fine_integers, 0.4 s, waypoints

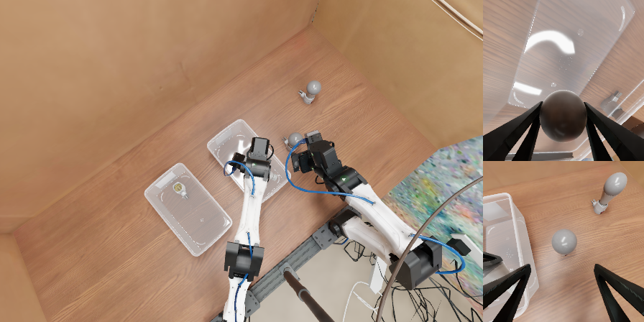R 295 -304 156, 62 -21 -75, -31 -95 1, 93. L 349 -139 85, 9 -18 -98, 47 -86 20, 58. Camera 228 24 1026, 20 -14 -97, -61 -79 -1
29479,-30423,15618,27999,-4416,10466,9344,34883,-13907,8453,28461,7345,645,5764

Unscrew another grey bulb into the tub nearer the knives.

29523,-30689,14636,28251,-4395,9988,9440,34138,-14742,5311,28431,7404,-392,1745
